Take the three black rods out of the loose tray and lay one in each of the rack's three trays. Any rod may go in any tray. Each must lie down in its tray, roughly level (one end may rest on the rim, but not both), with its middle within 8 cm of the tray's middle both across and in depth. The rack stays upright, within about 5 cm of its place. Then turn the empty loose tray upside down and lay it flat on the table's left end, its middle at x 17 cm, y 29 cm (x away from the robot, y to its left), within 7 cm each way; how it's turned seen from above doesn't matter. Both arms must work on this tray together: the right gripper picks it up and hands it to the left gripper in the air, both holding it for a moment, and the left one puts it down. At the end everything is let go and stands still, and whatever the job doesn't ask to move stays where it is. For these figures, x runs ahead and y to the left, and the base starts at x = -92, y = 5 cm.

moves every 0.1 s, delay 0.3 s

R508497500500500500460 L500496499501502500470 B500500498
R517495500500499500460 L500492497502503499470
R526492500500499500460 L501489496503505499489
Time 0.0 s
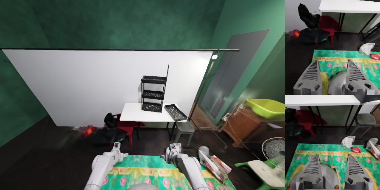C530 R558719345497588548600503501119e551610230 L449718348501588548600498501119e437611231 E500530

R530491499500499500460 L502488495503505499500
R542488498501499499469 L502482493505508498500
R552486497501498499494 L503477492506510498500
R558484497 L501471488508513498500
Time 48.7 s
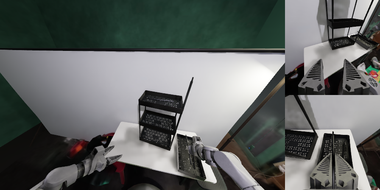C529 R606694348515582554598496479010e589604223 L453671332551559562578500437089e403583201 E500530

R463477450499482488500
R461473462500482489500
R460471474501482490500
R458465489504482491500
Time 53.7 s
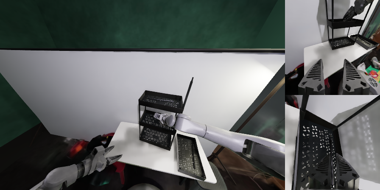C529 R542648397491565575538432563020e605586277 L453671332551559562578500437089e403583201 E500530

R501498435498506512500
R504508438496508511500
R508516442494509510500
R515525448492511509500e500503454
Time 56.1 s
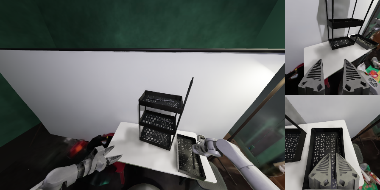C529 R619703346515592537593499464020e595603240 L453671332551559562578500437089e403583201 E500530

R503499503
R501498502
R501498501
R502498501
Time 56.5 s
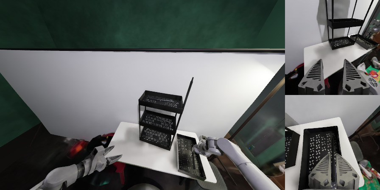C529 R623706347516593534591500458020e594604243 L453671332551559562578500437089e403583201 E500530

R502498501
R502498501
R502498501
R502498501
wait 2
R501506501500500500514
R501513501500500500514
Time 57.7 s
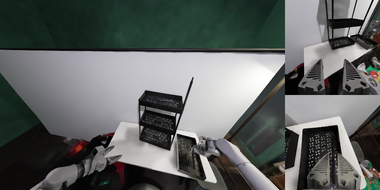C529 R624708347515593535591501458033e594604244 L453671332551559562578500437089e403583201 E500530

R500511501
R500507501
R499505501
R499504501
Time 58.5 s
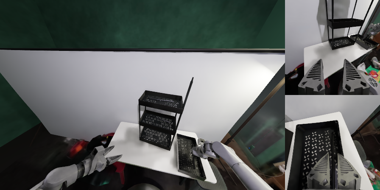C529 R624717347515593535590501457033e593604247 L453671332551559562578500437089e403583201 E500530

hold
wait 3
R500500500500499500475
R500501500500499500475
R501500499500500500492
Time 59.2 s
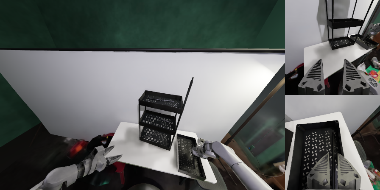C529 R624717348515593535591501458033e592604247 L453671332551559562578500437089e403583201 E500530

hold
hold
R501499499
R501494499
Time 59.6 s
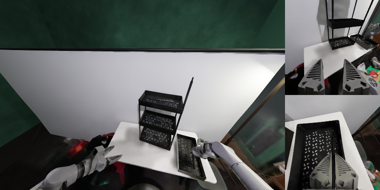C529 R624717348515593535591501458010e593604247 L453671332551559562578500437089e403583201 E500530

R501490498
R501481496503500498500
R500473494505500497500
R499469491508500496500
R498466491510500495500
R497476489508500496500
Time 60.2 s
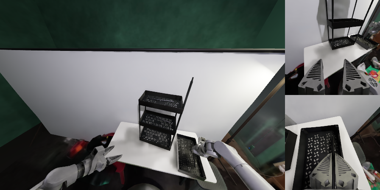C529 R624710349517591538591501458010e593604242 L453671332551559562578500437089e403583201 E500530

R499486490505500497500
R502494493
R502498496
R503499498
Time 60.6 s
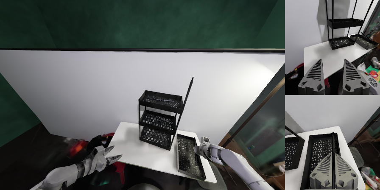C529 R623699348521585549591501459010e594603229 L453671332551559562578500437089e403583201 E500530

R503499499
R503500499
R503500499
R502499499
R502500498
R502500498
R502500499
R502500499
R502500499
R502500499
R497498496499498499500
R492497493498497497500
R480497482496492494500
R469497474495487492500
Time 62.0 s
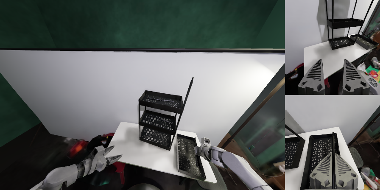C529 R623697346522584550591501459010e594603226 L453671332551559562578500437089e403583201 E500530

R461500463493484490500
R456503456492482489500
R451506455493480489500
R451507457494480488500
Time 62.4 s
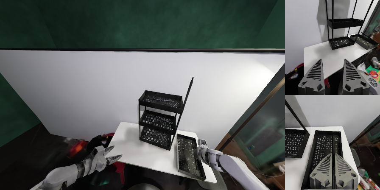C529 R614695339523584549595490471010e595601220 L453671332551559562578500437089e403583201 E500530

R451506467495481488500e492498484
R451505478497482490500e488503491
R451502493499484492500
R454498506501485492500
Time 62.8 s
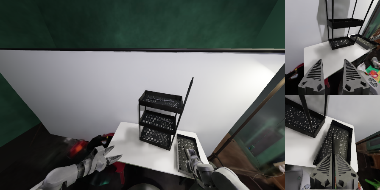C529 R594698323525584548596472500010e595598211 L453671332551559562578500437089e403583201 E500530

R455494524503485491500
R454493535503485491500e478519527
R458491548504486491500e475520535
R457492552504487493500
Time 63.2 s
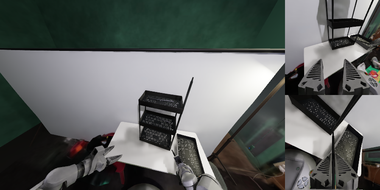C529 R573700319523582552589460523010e591600211 L453671332551559562578500437089e403583201 E500530

R463491559505488493500
R467490563506488493500
R471492566506489493500
R475494568505490492500
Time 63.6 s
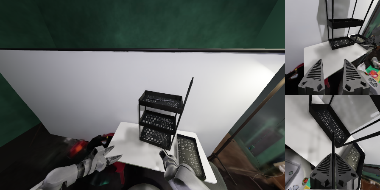C529 R555698336521577560577449539010e582607225 L453671332551559562578500437089e403583201 E500530

R478496570505490492500
R480498571505490493500
R487505569504490493500
R492510567503490494500
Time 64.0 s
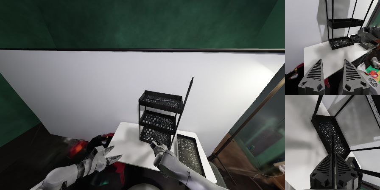C529 R543698360519571568563438547010e576609246 L453671332551559562578500437089e403583201 E500530

R501514557502491496500
R506517547501492498500
R508518533499494499500
R508514524499495501500
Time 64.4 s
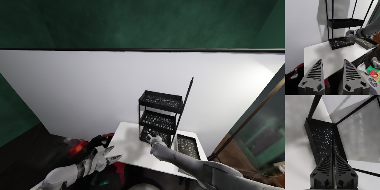C529 R538703384514567573550432553010e570606265 L453671332551559562578500437089e403583201 E500530

R507511516499496502500
R508511512498497501500
R505508508e493498504
R503504507499499501500
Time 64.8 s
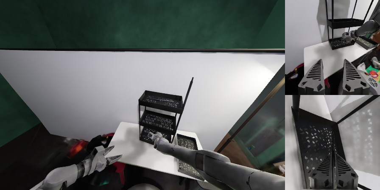C529 R540710395508568573545432558010e567604273 L453671332551559562578500437089e403583201 E500530

R501503502
R502501501
hold
hold
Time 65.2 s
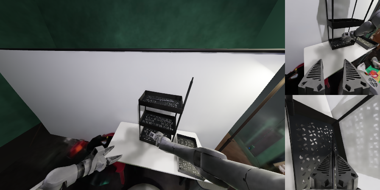C529 R543714398505569572544434561010e565603275 L453671332551559562578500437089e403583201 E500530

hold
hold
R500499501500500500512
R500499501500500500512
R500499501500500500508
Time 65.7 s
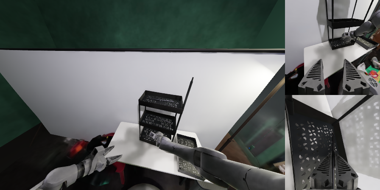C529 R543715398505570572544434561010e565603275 L453671332551559562578500437089e403583201 E500530

hold
hold
hold
hold
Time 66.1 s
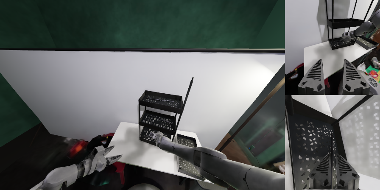C529 R543714399505570572544434561020e565602276 L453671332551559562578500437089e403583201 E500530

R502495497502502500500
R503491494503504500500
R505488481504507502500
R506484473505509503500
R507483457503512505500
R506482446502515507500
R508487436499516509500
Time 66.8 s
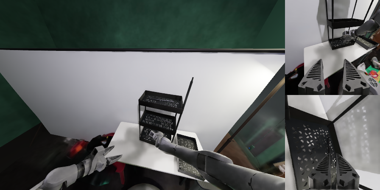C529 R544709398508566575548432555021e568604272 L453671332551559562578500437089e403583201 E500530

R509492429497516512500
R516496429496516513500
R521500429495516514500
R530504435494516515500e507498438
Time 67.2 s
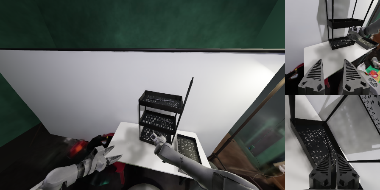C529 R548698379518564575568437537021e575608254 L453671332551559562578500437089e403583201 E500530

R537508438494516515500e506494439
R540513442494515514500
R543513449495514514500
R550510459497514513500
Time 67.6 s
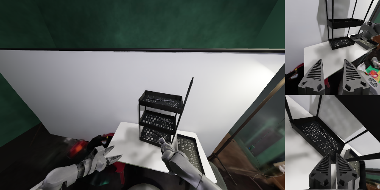C529 R558695359522570568585452522021e579609235 L453671332551559562578500437089e403583201 E500530

R552510463497513512500
R553509467498512511500
R555507470499512510500
R555507471499511509500e508486475
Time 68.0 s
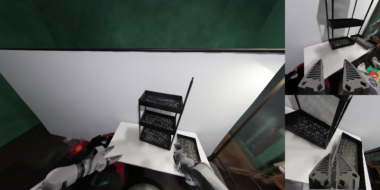C529 R581698341521578559596473502021e585604216 L453671332551559562578500437089e403583201 E500530

R556507471500511509500e506487478
R549506471500511509500
R545505472500509508500
R535504477501507507500
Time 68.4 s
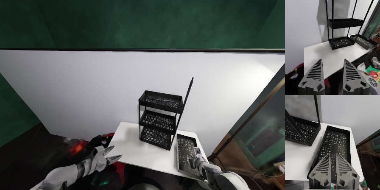C529 R605698332519580556598487485021e591598207 L453671332551559562578500437089e403583201 E500530

R529503480501506505500
R518503485500504504500
R510503489499502502500
R504502494
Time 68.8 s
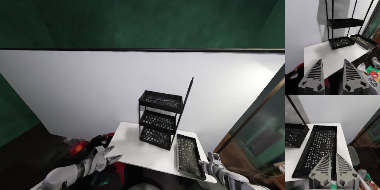C529 R623699324518581556596498473021e593594202 L453671332551559562578500437089e403583201 E500530

R500502496
R499501497
R499501497
R499501497
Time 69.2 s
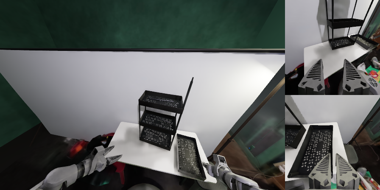C529 R627699321518581556595500470021e594593201 L453671332551559562578500437089e403583201 E500530

R499501497
R499501497
R499501498
hold
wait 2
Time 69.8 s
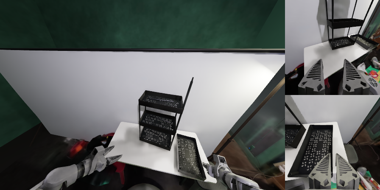C529 R627699321517582555595500470021e594593201 L453671332551559562578500437089e403583201 E500530

R500504502500500501514
R501508504500500501514
R502515513501500500507
R504521520
R506523523
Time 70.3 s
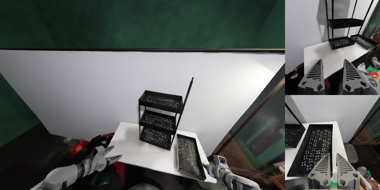C529 R627701320517582555595501470030e594594202 L453671332551559562578500437089e403583201 E500530

R507522524
R506516521
R505511518
R503508513
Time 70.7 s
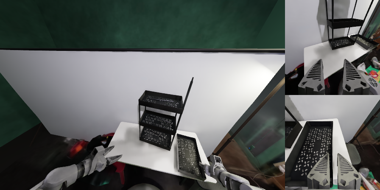C529 R628709325517582555595501470033e593597208 L453671332551559562578500437089e403583201 E500530

R502505510
R500502507
R499500505
R499499504
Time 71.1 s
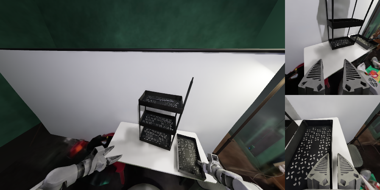C529 R630716330517582555595501470033e592601215 L453671332551559562578500437089e403583201 E500530

R499499503
R499499503
R499499502
R499499502
R499499502
R499499503
R499499503
R499499502
R499500502
R499500502
R499500502500500500467
R499500502500500500467
R499500502500500500488
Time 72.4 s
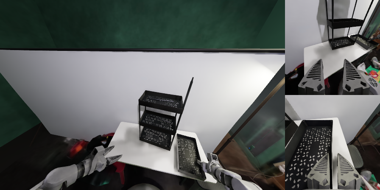C529 R631716331517582555595501470033e592601216 L453671332551559562578500437089e403583201 E500530

hold
R500499501
hold
R500496500
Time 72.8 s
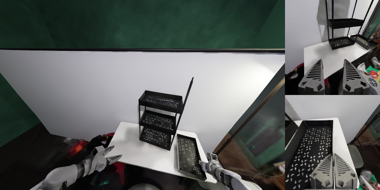C529 R630716331517582555595501470004e592601216 L453671332551559562578500437089e403583201 E500530

R500492500
R505482496
R509475492
R511477487
R512482484
R508491488
